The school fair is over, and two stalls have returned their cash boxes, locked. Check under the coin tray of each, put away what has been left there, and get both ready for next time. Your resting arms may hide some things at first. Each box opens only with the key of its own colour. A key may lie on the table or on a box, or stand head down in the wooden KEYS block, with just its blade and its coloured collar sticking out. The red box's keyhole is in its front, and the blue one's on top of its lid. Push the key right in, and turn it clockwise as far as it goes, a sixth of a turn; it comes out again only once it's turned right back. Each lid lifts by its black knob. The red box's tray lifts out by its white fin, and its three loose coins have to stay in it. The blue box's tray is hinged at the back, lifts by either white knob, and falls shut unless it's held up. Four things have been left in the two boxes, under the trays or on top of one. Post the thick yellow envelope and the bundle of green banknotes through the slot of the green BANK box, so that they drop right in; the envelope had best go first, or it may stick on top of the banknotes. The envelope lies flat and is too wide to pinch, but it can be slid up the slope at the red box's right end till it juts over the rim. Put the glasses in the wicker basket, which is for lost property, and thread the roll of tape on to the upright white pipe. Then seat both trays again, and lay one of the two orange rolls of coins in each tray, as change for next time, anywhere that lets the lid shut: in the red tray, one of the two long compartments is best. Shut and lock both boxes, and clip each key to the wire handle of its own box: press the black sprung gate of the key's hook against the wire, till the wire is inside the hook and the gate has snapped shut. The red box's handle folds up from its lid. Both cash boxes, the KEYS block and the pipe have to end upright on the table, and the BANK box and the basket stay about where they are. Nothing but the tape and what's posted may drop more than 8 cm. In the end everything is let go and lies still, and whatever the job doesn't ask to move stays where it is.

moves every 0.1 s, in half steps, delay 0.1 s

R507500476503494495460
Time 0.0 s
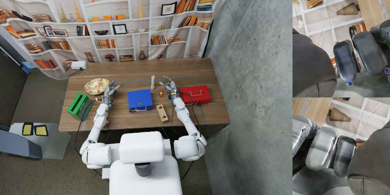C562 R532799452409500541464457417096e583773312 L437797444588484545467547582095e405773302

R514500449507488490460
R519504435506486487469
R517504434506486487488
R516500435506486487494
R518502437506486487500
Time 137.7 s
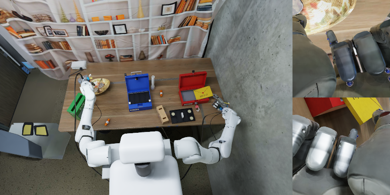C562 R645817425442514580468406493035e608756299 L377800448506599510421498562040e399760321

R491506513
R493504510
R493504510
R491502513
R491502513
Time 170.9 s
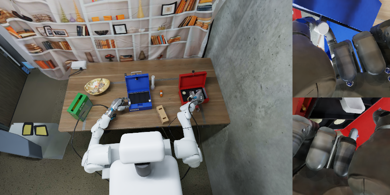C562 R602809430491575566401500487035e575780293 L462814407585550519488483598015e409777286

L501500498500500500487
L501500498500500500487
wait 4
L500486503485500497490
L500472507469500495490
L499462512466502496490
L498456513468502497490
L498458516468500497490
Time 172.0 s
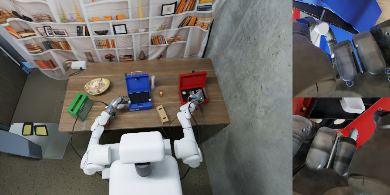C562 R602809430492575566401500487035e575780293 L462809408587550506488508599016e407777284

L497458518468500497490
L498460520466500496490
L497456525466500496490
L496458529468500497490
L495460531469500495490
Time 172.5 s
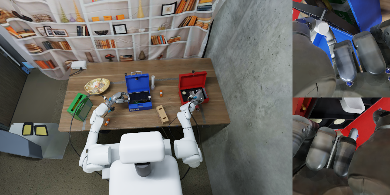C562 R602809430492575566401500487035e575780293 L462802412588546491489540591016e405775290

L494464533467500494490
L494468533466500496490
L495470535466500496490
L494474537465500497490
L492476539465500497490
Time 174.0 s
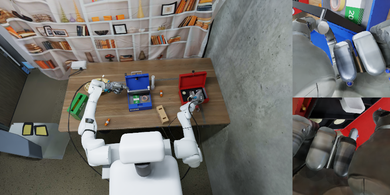C562 R602809430492575566401500487035e575780293 L460792429592521466496590544016e404754332

L496500509493500500490
L497500505
hold
hold
hold
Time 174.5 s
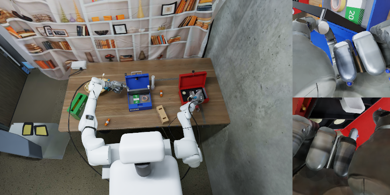C562 R602809430492575566401500487035e576780292 L460792431592520465496591541016e405751336

hold
R476500496498488489527
R454500492496476478527
R436506487494468477515
R432510486494468477500
R434506486494470474500
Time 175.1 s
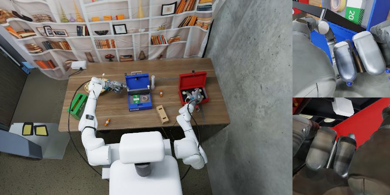C562 R593807429493577563406516470062e583777289 L460792431592520465496591541016e405751336

R432508486493468475500
R432508486494468477500
R434508486496470475500
R434508486494470474500
R434508486493468475500
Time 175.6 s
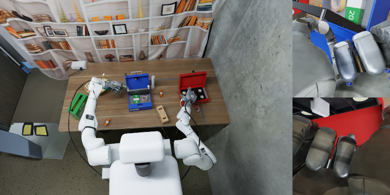C562 R579807427496581558423535446062e594770287 L460792431592520465496591541016e405751336

R434506486494468477500
R435506484496468475500
R435508484494470474500
R434508486493470475500
R433504487494470477500
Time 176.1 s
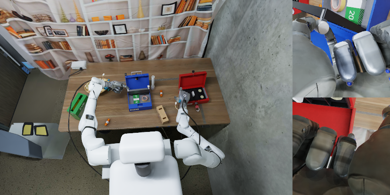C562 R566807425500584554447546429062e602763290 L460792431592520465496591541016e405751336

R435502488496468475500
R436504487494468477500
R436504487494470477500
R438502488496470475500
R436502487496470475500
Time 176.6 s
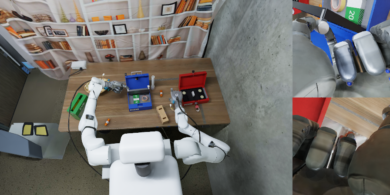C562 R549807422506586551482552416062e609755298 L460792431592520465496591541016e405751336

R438502488496470475500
R436502487494470477500
R438502488494470477500
R439500489496470475500
R439500489496470475500
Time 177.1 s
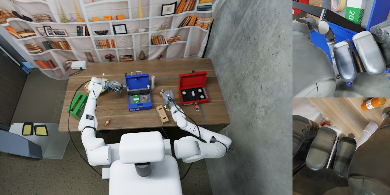C562 R535807420512585551516548414062e611750306 L460792431592520465496591541016e405751336

R439500489496470475500
R439498489496470475500
R439498489496470475500
R438496491496470475500
R438496491496470475500
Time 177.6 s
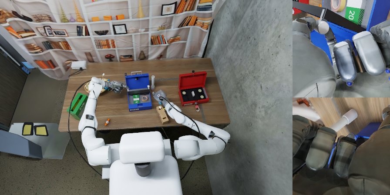C562 R520808417519584551549537421062e609749314 L460792431592520465496591541016e405751336

R437496492496470475500
R439496493496470475500
R463496496498482486500
R468496497498484489500
R466502493498482486500
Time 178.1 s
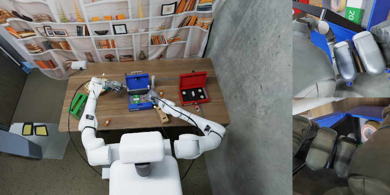C562 R509807415523582552569524432062e605750323 L460792431592520465496591541016e405751336

R460498494498480486500
R480498498499490492500
R482500497500492493500
R481502496499490492500
R477502494497490493500
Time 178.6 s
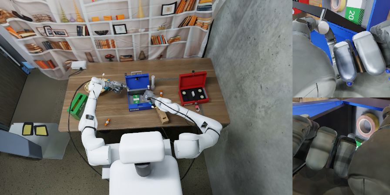C562 R502807414524580554579517441062e601750329 L460792431592520465496591541016e405751336

R482500497499492494500
R482502495497492493500
R482500497499492492500
R482498497500492493500
R490500498500494497500
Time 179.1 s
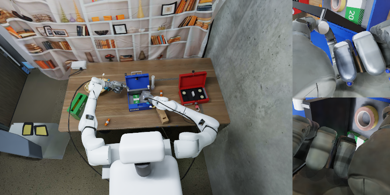C562 R499807414526579555583511446062e598751332 L460792431592520465496591541016e405751336

R495502497
hold
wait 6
R496516512
R493534527
R495542531
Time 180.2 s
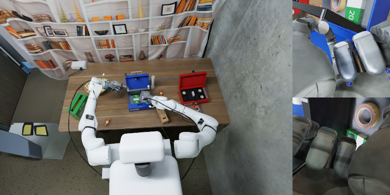C562 R497810416524579556584511447062e596751334 L460792431592520465496591541016e405751336

R498542530
R499524519
R498522513
R495522514
R499518509
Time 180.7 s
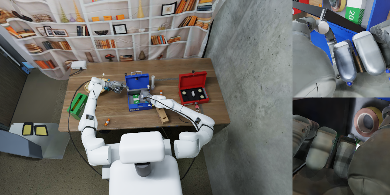C562 R496817421525579555584511447062e593754336 L460792431592520465496591541016e405751336

R500516507
R497516508
R497518508
R499512504
R499512502
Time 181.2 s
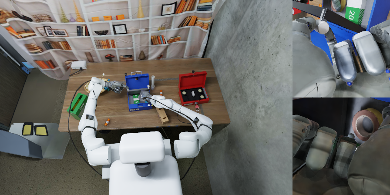C562 R496820423525579556584511447062e591755336 L460792431592520465496591541016e405751336

R498514503
R498516503
R499516504
R499510502
R500506500
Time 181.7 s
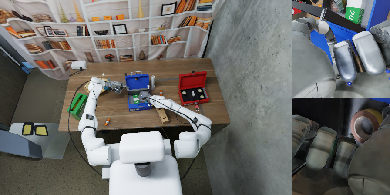C562 R495822424525579556584511447062e589756337 L459792431592520465496591541016e405751336

R500506500
R500504500
R501504498
R501504498
R501504498
R501504498
R501504498500500500460
R501504498500500500460
R501502498500500500460
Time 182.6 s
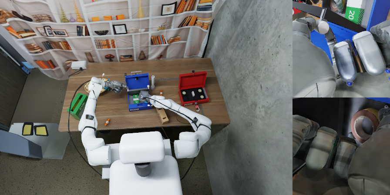C562 R495822424525579556584511447052e589756337 L459792431592520466496591541016e405751336

R501502498498500499460
R501502498498500499460
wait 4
R505476489
R511452478
R508432474504500501490
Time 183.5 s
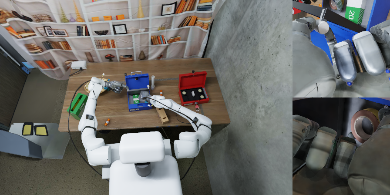C562 R497819421526580554584509446052e591755336 L459792431592520465496591541016e405751336

R504428473
R502422480513506499490
R502418484521512495490
R498426482526516494490
R498434482529518494490
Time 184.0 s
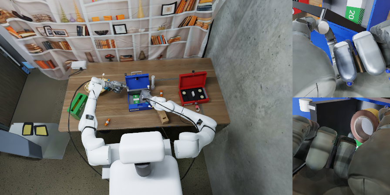C562 R500803417535571562580512441052e595754332 L459792431592520465496591541016e405751336

R500446483530520496490
R502454484527520500490
R511462491525522503490
R515462496524524504490
R521464508520526509490
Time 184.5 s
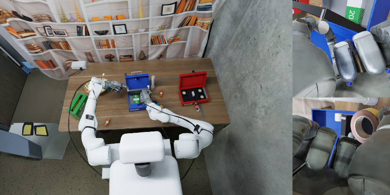C562 R505792416551553568567525430052e591761328 L459792431592520465496591541016e405751336

R523464516517528514490
R527466531512530518490
R526466540509530521490
R525462552507528522490
R522464555503526524490
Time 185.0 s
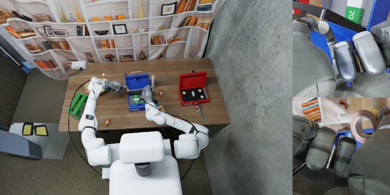C562 R510785422559555559544540419052e584767326 L459792431592520465496591541016e405751336

R518462561500526524490e448520512
R516460565499526526490e441518515
R513476541498516516490
R512480538498514513490
R506480541496514517490
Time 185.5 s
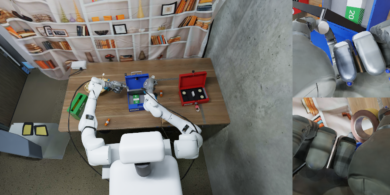C562 R513781433559566547523542412052e574770329 L459792431592520465496591541015e405751336

R506474543497514518490e457504516
R506480529500508510490e467508501
R506486523500506507490
R506492523497508508490
R503488524499508509490
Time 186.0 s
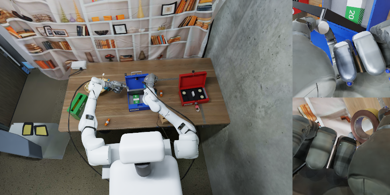C562 R513779439556573540513540409052e566771331 L459792431592520465496591541015e405751336

R503486524499506509490e470504504
R502488521500506507490e470506501
R505490521500506507490
R505492518500506507490
R503486517500506507490
